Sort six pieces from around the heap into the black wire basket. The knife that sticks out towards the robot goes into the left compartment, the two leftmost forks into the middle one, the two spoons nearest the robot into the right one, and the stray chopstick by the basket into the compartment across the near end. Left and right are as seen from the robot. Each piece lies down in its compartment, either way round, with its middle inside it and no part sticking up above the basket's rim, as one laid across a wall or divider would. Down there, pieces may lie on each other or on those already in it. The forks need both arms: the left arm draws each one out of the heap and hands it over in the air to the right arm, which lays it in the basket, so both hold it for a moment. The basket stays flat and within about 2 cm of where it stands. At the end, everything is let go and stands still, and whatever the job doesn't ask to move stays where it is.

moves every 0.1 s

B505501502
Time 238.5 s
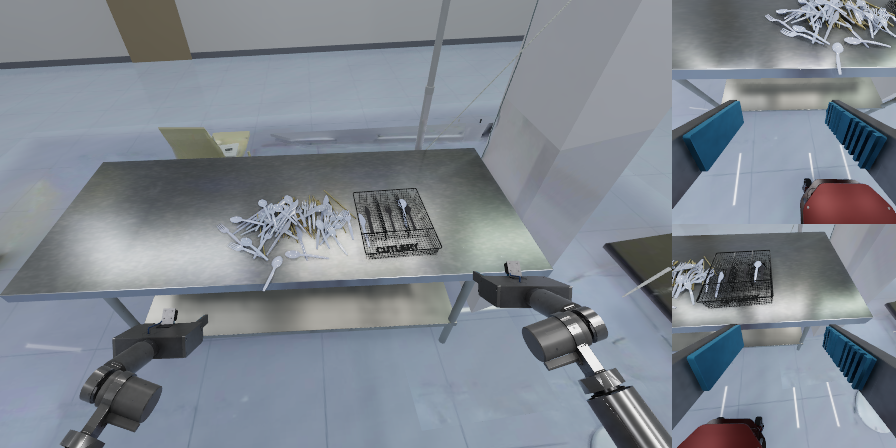C544 R593662370501564577600501498075e598627249 L404683353498568573600500503074e401630233 E500545

R502498501 L502502499 B509503503
R502498501 L502502500 B514504503
R501498501 L502501500 B517505503
R501498501 L502501499 B517505503
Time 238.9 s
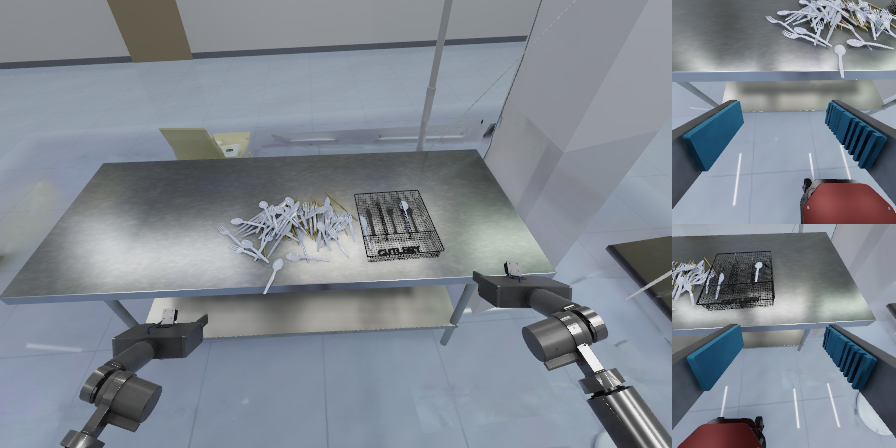C544 R596664374500564577600501499075e602628253 L407684356498568573600500503074e405631235 E500545

R501498501 B517506503
B517506503
B517506503
B517506504
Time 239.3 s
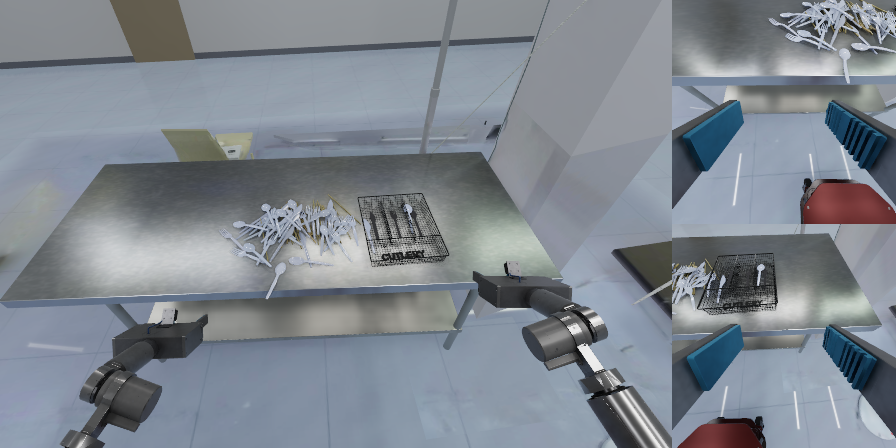C544 R597662373500564577600501500075e604626251 L409682353497568573600500504074e407630232 E500545

B517506504
B517506504
B517505503
B517505503
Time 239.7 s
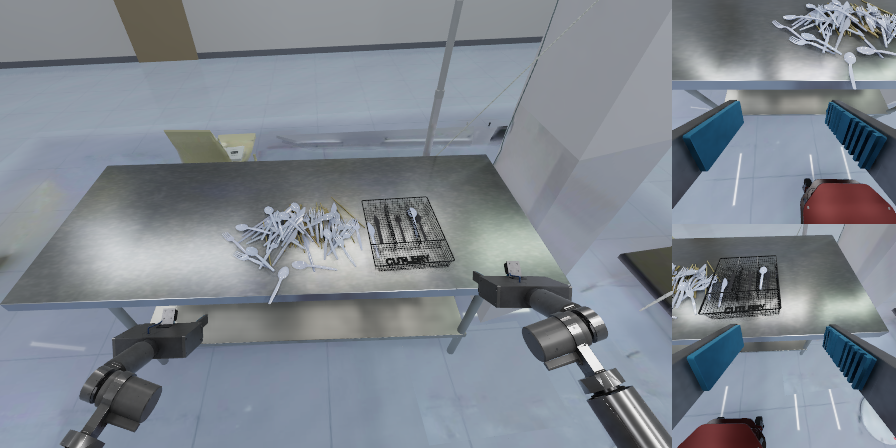C545 R595662369500564577600501499075e601627247 L407683350498568573600500503074e404630230 E500545

B517505503
B517506504
B517506504
B517506504
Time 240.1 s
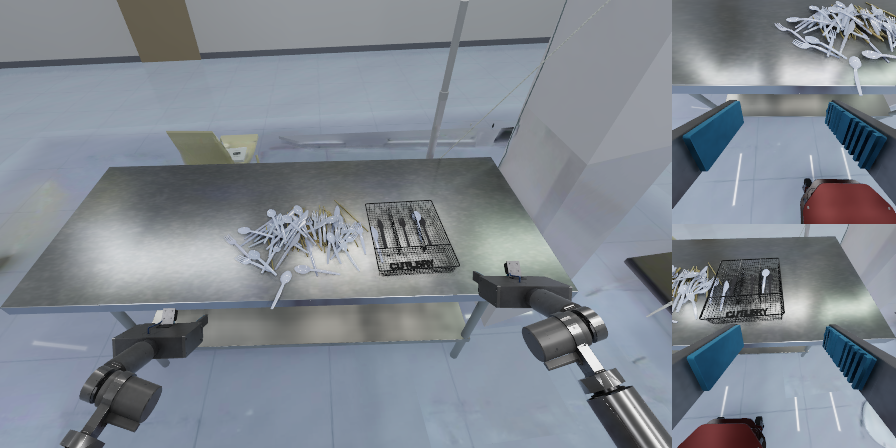C545 R592664370501564577600501499075e598628248 L404684352498568573600500503074e401631231 E500545

B517506503
B517506503
B517506503
B516505504
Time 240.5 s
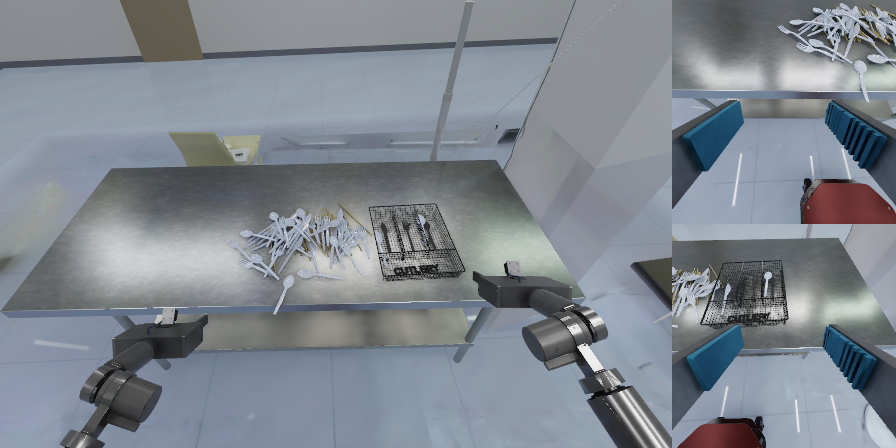C544 R594664372501564577600501499075e600628250 L406684354498568573600500503074e403631233 E500545

B516505504
B516505504
B517506503
B517506503
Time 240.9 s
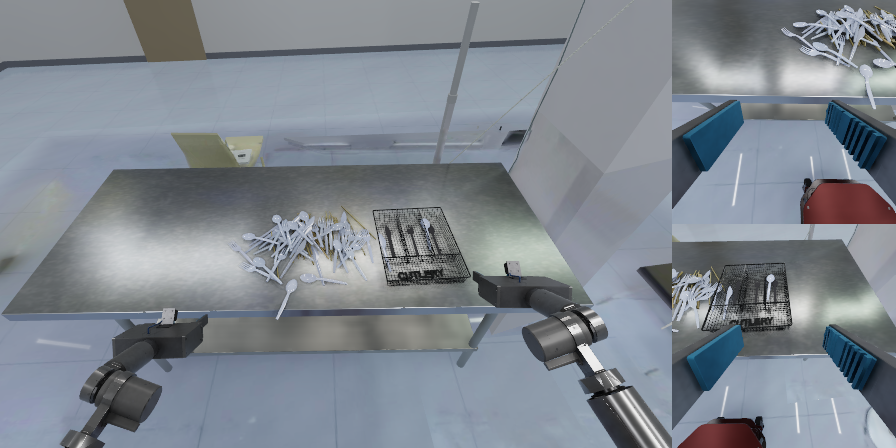C544 R595663370501564577600501498075e600628248 L406684353498568573600500502074e403631232 E500545

B517506503
B517506504
B517506504
B517505504
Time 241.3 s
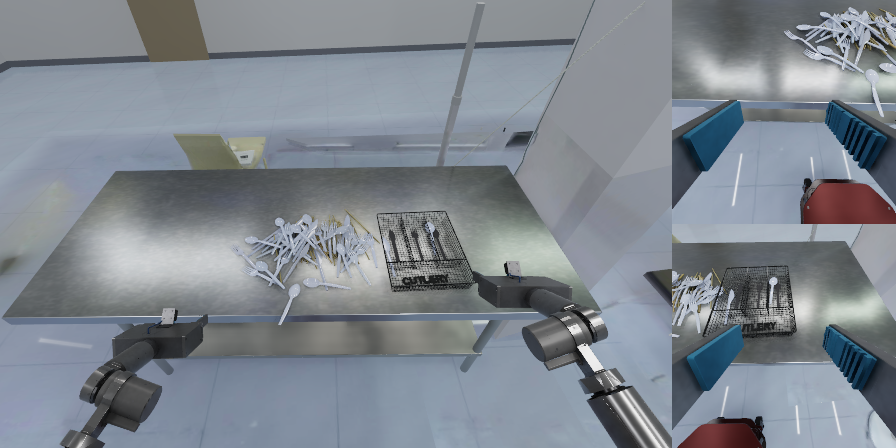C544 R589662373501564577600501498075e594626251 L401682356498568573600500502074e397630235 E500545

B517505503
B517505503
B517506503
B517506504
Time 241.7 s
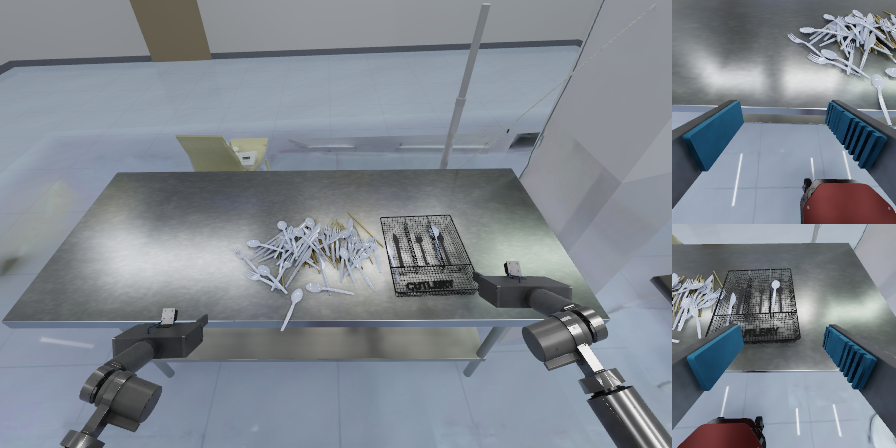C544 R592660373500564577600501499075e599624251 L404680354498568573600500503074e402627233 E500545

B517506504
B517506503
B517506503
B517506503
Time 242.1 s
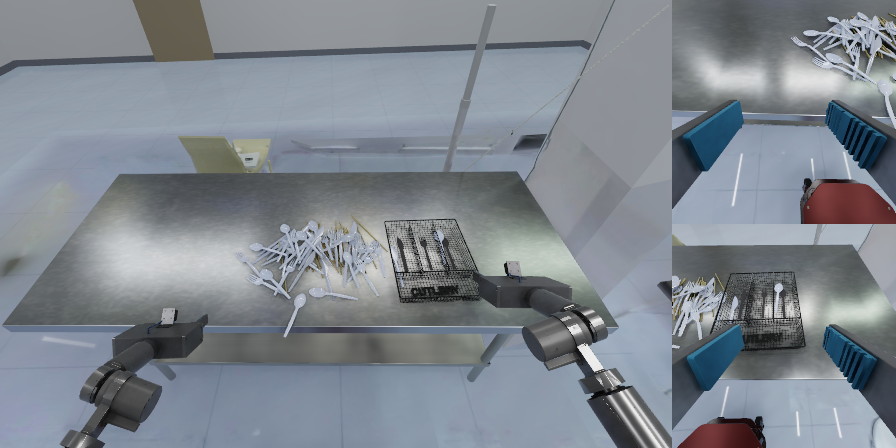C544 R595662371501564577600501498075e601627249 L407683353498568573600500503074e404630233 E500545

B517505504
B517505504
B517505504
B517506503
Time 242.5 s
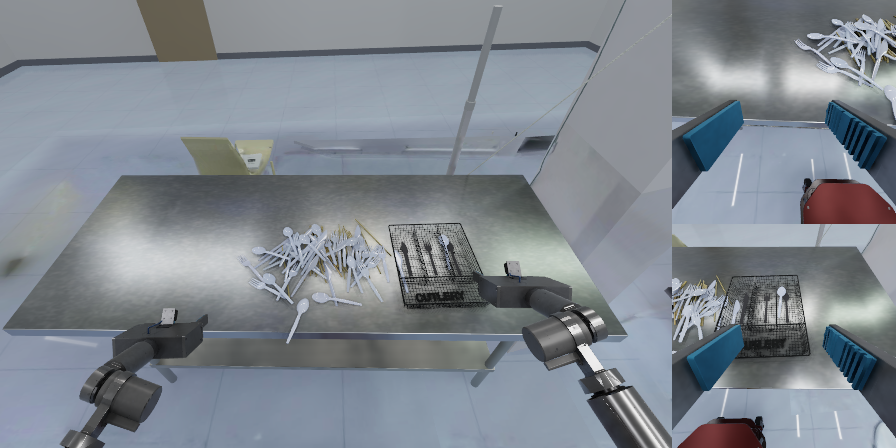C544 R588661367502564577600501497075e591625245 L399681353499568573600500501074e394629232 E500545

B517506503
B517506503
B517506504
B517505504
